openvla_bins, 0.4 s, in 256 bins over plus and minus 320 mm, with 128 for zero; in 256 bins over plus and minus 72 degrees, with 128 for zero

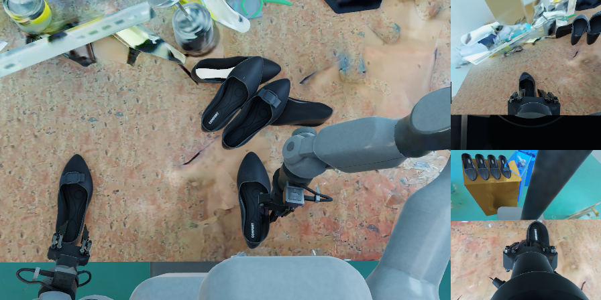R 105 187 1322, -21 58 79, -98 -14 -16, 14. L -370 188 1257, -9 -54 84, 93 26 27, 44. Camera 1388, 0 -20 -98

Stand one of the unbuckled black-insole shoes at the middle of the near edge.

128 128 135 128 129 127 0 128 128 128 128 128 128 124
